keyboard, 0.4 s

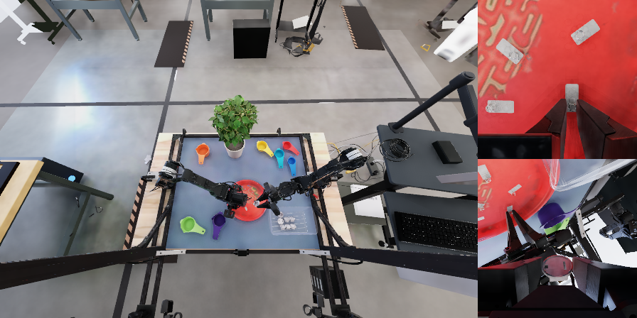R 103 896 161, -87 38 -32, 10 -49 -86, 32. L -13 1011 180, 30 95 -7, -24 0 -97, 8. Camera 1035, 0 90 43, 100 0 0

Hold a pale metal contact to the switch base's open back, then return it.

R> x32 L> d13 r49 s6 k4 q7 l10 x8
